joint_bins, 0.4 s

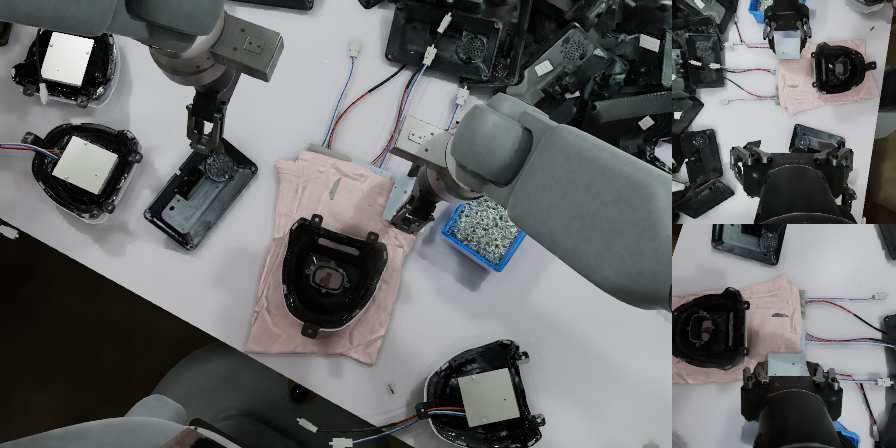R joints 32 76 -107 86 65 -23 -29, 445 -12 27, -4 25 -97, 99 14 0, 69. L joints -70 -69 140 -112 -84 20 25, 406 207 162, 6 -5 -100, -99 -13 -5, 101. Camera 192 -46 950, 19 10 -98, 48 -88 0

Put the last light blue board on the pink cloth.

126 129 128 126 128 128 129 72 128 128 128 128 128 128 128 254
